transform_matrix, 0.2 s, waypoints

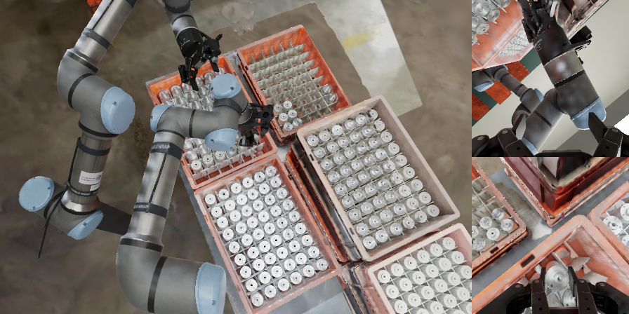R 674 0 214, 17 -27 -95, -79 -61 3, 35. L 617 165 426, -32 -95 6, 72 -20 66, 88. Camera 370 -273 1265, 19 24 -95, 78 -63 0
right matrix: 0.587 -0.792 0.167 0.674 -0.747 -0.609 -0.266 0.000 0.313 0.031 -0.949 0.214; gripper: 0.035
left matrix: 0.610 0.725 -0.320 0.617 -0.255 -0.203 -0.945 0.165 -0.750 0.658 0.061 0.426; gripper: 0.088

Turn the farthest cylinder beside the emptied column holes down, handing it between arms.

right matrix: 0.586 -0.793 0.168 0.674 -0.748 -0.609 -0.265 0.000 0.313 0.029 -0.949 0.210; gripper: 0.000
left matrix: 0.610 0.724 -0.320 0.617 -0.255 -0.203 -0.945 0.165 -0.750 0.659 0.061 0.426
